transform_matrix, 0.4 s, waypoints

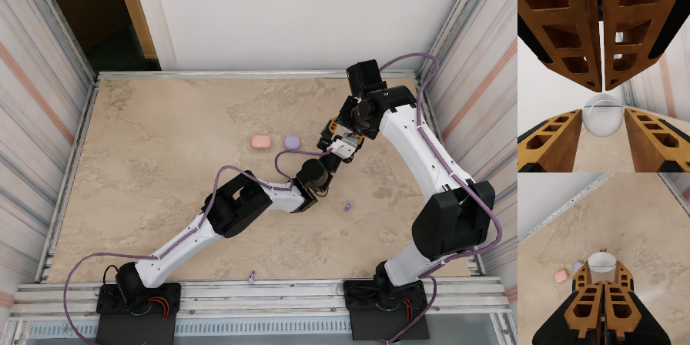R 384 -236 214, 49 -7 -87, -46 -86 -20, 0. L 412 -237 167, 80 -48 35, -43 -88 -21, 49. Camera -177 17 950, 49 -1 -87, -2 -100 1
right matrix: 0.737 -0.462 0.494 0.384 -0.497 -0.865 -0.068 -0.236 0.458 -0.196 -0.867 0.214; gripper: 0.000
left matrix: -0.410 -0.432 0.804 0.412 -0.020 -0.876 -0.481 -0.237 0.912 -0.213 0.351 0.167; gripper: 0.049

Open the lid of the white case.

right matrix: 0.753 -0.442 0.487 0.390 -0.489 -0.871 -0.034 -0.237 0.439 -0.213 -0.873 0.208
left matrix: -0.418 -0.442 0.794 0.410 -0.003 -0.873 -0.487 -0.237 0.908 -0.206 0.364 0.172; gripper: 0.006
